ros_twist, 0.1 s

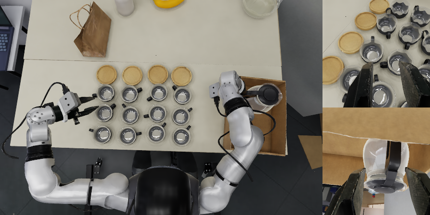R 335 -277 147, -4 -50 -87, 100 4 -7, 40. L 274 248 212, 41 -72 -56, -87 -49 1, 26. Camera 142 1 896, 18 2 -98, 3 -100 -1

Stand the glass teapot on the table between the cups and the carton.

right_twist: {linear: {x: 0.032, y: -0.073, z: 0.003}, angular: {x: -0.22, y: -0.02, z: -0.19}}
right_gripper: {position: 0.041}
left_twist: {linear: {x: 0.000, y: 0.000, z: 0.000}, angular: {x: 0.00, y: 0.00, z: 0.00}}
left_gripper: {position: 0.027}
